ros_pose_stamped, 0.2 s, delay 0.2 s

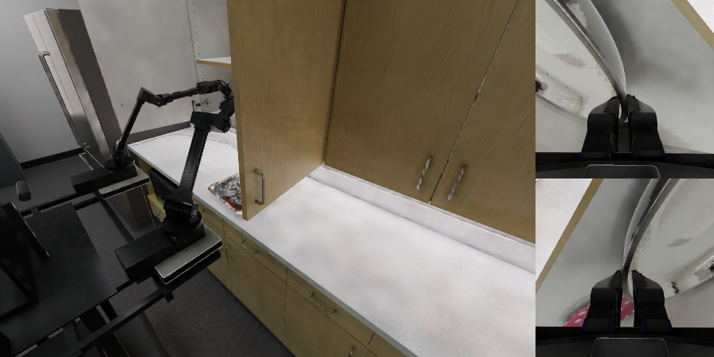R 610 -90 397, 57 0 -82, 63 65 43, 10. L 637 150 394, 62 -3 -78, -51 75 -42, 8. Camera -228 -897 780, 61 59 -52, 70 -72 0
right_pose: {position: {x: 0.6104, y: -0.0898, z: 0.3974}, orientation: {x: 0.402, y: 0.865, z: 0.124, w: 0.272}}
right_gripper: {position: 0.0100}
left_pose: {position: {x: 0.6367, y: 0.1496, z: 0.3936}, orientation: {x: -0.329, y: 0.886, z: -0.128, w: 0.302}}
left_gripper: {position: 0.0076}

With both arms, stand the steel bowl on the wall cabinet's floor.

right_pose: {position: {x: 0.6139, y: -0.0904, z: 0.3979}, orientation: {x: 0.400, y: 0.860, z: 0.137, w: 0.284}}
right_gripper: {position: 0.0296}
left_pose: {position: {x: 0.6368, y: 0.1526, z: 0.3944}, orientation: {x: -0.328, y: 0.883, z: -0.130, w: 0.310}}
left_gripper: {position: 0.0304}
